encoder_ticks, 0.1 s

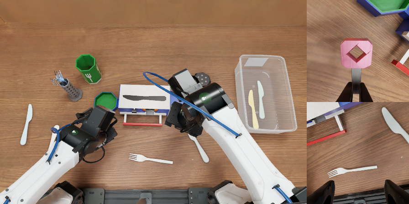R joints 29 83 80 -81 -8 50, 224 -107 197, 2 17 -99, -36 -92 -16, 53. L joints -29 70 42 -45 -7 -62, 223 146 83, 30 -4 -95, 52 -83 20, 8. Camera 53 -32 861, 35 1 -94, -1 -100 -1
2379,2987,2958,1121,1959,2617,53,1714,2839,2530,1535,1968,1337,8

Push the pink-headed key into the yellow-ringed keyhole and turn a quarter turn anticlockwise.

2416,3064,3026,1101,1895,2740,48,1699,2762,2498,1557,1951,1440,1
